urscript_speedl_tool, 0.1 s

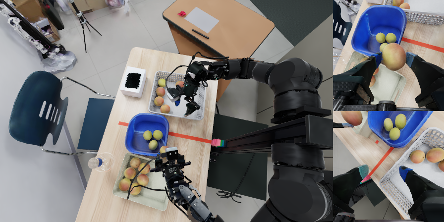R 68 668 213, -25 81 -53, -47 38 80, 70. L -3 689 24, -24 71 67, 97 18 16, 52. Camera 850, 0 95 30, 100 0 0

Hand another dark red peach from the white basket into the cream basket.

speedl(in_tool([-0.124, 0.156, -0.025, -0.37, -0.62, -0.63]), a=5) # right
rq_move(69) # right
speedl(in_tool([-0.177, -0.092, -0.043, 0.16, -0.84, 0.15]), a=5) # left
rq_move(207) # left
